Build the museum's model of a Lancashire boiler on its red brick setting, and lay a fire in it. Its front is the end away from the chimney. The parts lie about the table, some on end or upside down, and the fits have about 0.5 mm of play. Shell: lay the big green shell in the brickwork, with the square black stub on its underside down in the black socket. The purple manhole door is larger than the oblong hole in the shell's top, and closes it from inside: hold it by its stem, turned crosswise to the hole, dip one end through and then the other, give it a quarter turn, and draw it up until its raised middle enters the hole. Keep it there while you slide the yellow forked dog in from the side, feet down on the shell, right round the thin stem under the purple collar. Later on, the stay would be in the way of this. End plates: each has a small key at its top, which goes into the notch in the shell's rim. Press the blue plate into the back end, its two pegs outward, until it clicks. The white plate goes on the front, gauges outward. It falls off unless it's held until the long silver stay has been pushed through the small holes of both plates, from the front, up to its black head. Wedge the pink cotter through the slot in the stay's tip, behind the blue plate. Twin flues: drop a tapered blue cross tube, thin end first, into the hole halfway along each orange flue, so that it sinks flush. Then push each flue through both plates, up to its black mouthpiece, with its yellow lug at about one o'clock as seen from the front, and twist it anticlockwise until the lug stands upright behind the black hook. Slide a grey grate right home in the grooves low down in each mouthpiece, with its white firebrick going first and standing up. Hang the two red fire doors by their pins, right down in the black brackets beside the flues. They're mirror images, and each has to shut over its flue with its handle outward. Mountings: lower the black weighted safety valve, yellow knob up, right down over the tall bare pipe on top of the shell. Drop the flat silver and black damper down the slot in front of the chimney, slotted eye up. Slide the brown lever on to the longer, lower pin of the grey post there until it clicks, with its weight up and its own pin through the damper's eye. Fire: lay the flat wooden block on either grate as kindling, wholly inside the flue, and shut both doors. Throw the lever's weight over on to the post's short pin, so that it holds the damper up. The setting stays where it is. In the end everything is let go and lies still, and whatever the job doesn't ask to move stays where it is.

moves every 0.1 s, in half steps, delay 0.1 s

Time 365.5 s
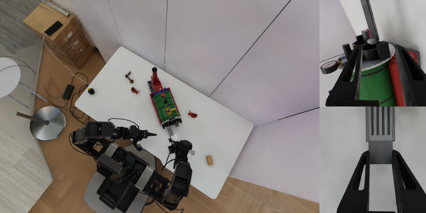C575 R524814273480577560594498534024 L493804280588547501453588508039

hold
R502498503
hold
hold
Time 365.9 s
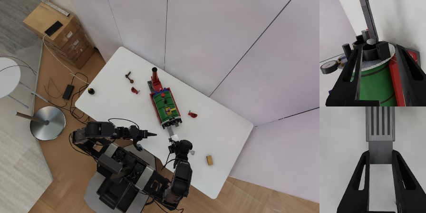C575 R524814274480577560594498534024 L493804280588547501453588508039

hold
R500502500498502501490
R499506498
R497508502499500498490
R496508505499500496490
R495508506
R495506506
R496506505
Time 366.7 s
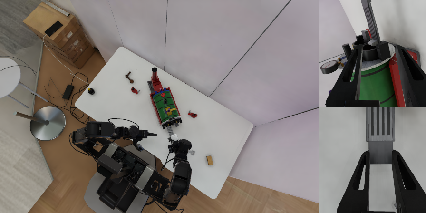C575 R524815274481578560594497534024 L493804280588547501453588508039

R498508507
R497506510
R495502514
R495498516
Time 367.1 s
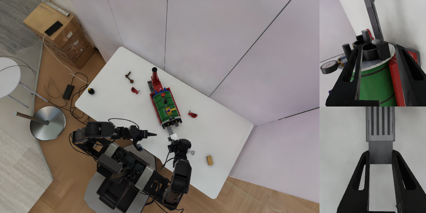C575 R524816274481578559594497534024 L493804280588547501453588508039

R494496522
R500500500500500500490
R500500500
hold
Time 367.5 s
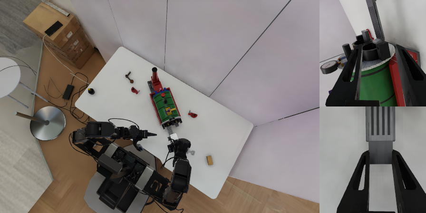C575 R523817274482579558594498533025 L493804280588547501453588508039

hold
hold
hold
R498496501
R502496496
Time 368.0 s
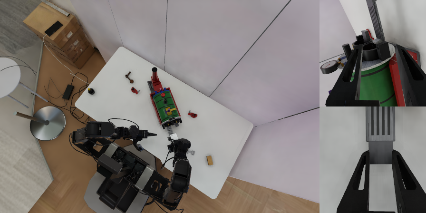C575 R523817274482579558594498533025 L493804280588547501453588508039

R504494492
R504496489
R503500488
R502504489
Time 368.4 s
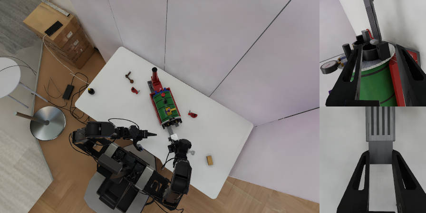C575 R524816274481578559594498533025 L493804280588547501453588508039

R500502493
R501502494
R502502496
R500502497
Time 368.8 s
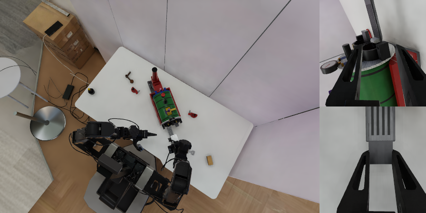C575 R524816273481578559594498533025 L493804280588547501453588508039

R500502497
R500502497
hold
R500496500
R500490503499498498490
R499486506
R502482509505500496490
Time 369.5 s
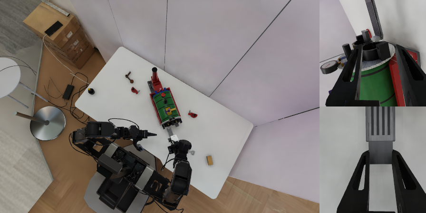C575 R524816272481580557594498534025 L493804280588547501453588508039

R500486510
R496490511
R496498511498500501490
R497502512
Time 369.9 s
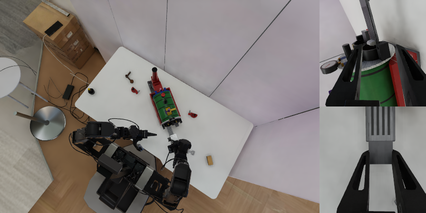C575 R523814274482579559594496534025 L493804280588547501453588508039

R500502510
R498502504
hold
hold
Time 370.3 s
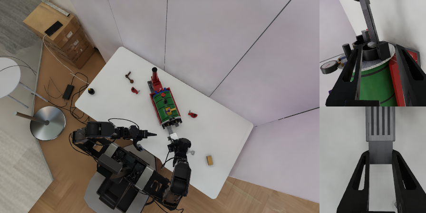C575 R523814275482579559594497534025 L493804280588547501453588508039

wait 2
R500504503
R500508503500500497490
R499508508
R497504510502500499490
R497502510
R497504510503500500490
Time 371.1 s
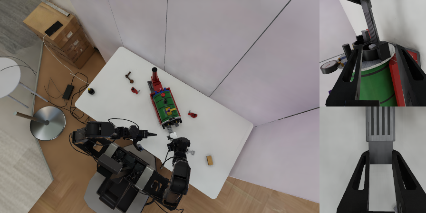C575 R523814277483578560594495534025 L493804280588547501453588508039

R495504514
R493504515
R497502512503500500490
R497502512
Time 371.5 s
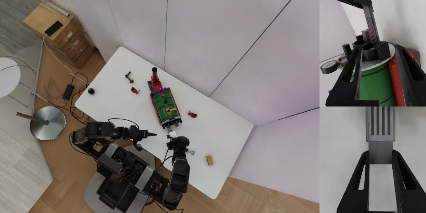C575 R522815278482578560594496534025 L493804280588547501453588508039

R496502518
R500500500500500500490
R500500500
hold
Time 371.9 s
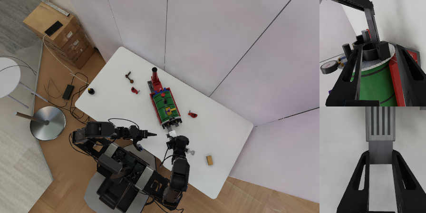C575 R522815280482578561594496533025 L493804280588547501453588508039

hold
R500502500
R499504498
R498504504
R496502511
R496502511
R496502511
R495502514
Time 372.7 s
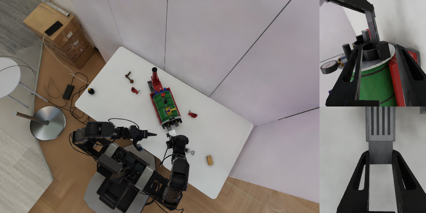C575 R521815281482577561594496533025 L493804280588547501453588508039

R496504511
R495504514
R493502515
R494502512
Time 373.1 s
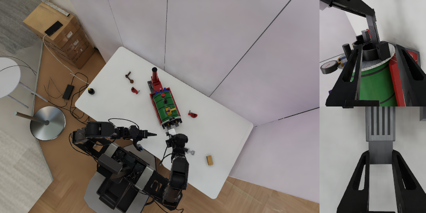C575 R521815283482577561594496533025 L493804280588547501453588508039

R496502511
R495504514
R495504514
R495504514
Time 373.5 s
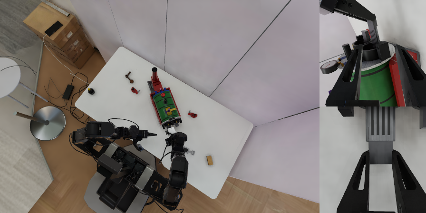C575 R520815285482577561594496533025 L493804280588547501453588508039

R493502515501498502490
R495502514
R495504514
R495504516
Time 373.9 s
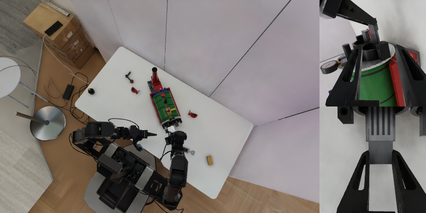C575 R519815287481577561594497533025 L493804280588547501453588508039

R493502515
R493502515
R493502518
R493502515
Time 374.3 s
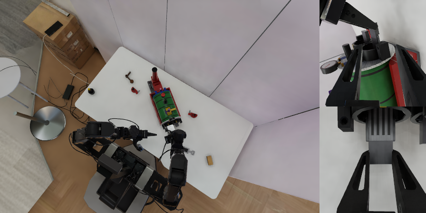C575 R518815289481577561594497533025 L493804280588547501453588508039

R493502515
R493502515
R495504514
R495504514
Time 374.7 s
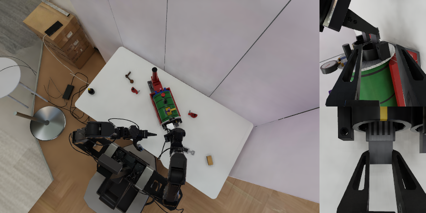C575 R518815291481577561594497533025 L493804280588547501453588508039

R493504518
R493502515
R493502515503498500490
R495504516
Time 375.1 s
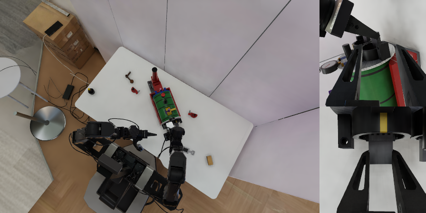C575 R517815293481577561594497534025 L493804280588547501453588508039

R493504515
R500500500500500500490
hold
hold
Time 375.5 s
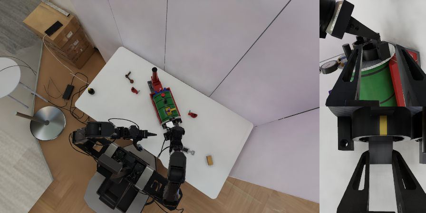C575 R517815293481577561594497534025 L493804280588547501453588508039

hold
R498500501500500500514
R500500503500500500514
R498500501500500500512
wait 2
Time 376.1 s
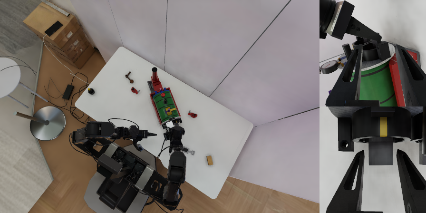C575 R517815294481577561594497534037 L493804280588547501453588508039

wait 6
R508498487
R514496472
R532502456495504496500
R547504453491508494500
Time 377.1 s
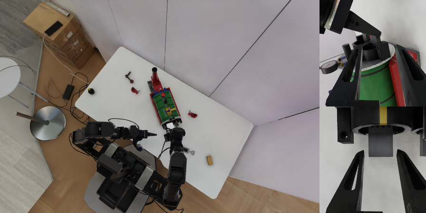C575 R518816291481578560594497533037 L493804280588547501453588508039

R573516464478518487500
R594526476465524479500
R602520487460522480500
R603516488460518482500
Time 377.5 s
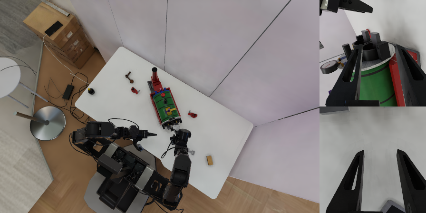C575 R533819283497589546597492523037 L493804280588547501453588508039

R604512486459516485500
R603512484459514488500
R599512476458512491500
R599512469457510492500
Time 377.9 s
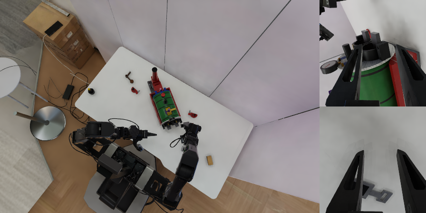C575 R552822279510598518598487516037 L493804280588547501453588508039

R594508458455506496500
R590504454454506499500
R584498443454504502500
R578494437456504505500
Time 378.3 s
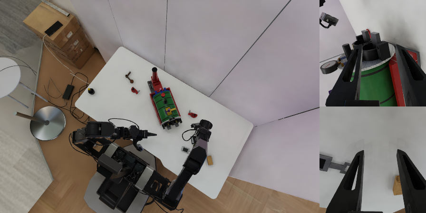C575 R569823270513598485598489516037 L493804280588547501453588508039

R568490430459502508500
R562488429460502510500
R544490445470502507500
R528494464482500506500
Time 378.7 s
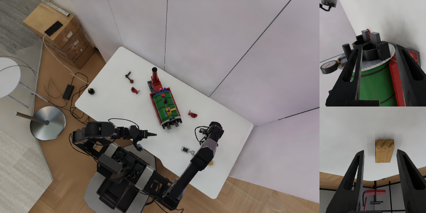C575 R581820256509590458598499517037 L493804280588547501453588508039

R513494481491500504500
R508492491
R505496496
R503498498
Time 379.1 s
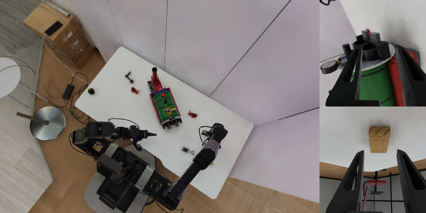C575 R584819253507588452598502517037 L493804280588547501453588508039

hold
hold
hold
R502496499500500500515
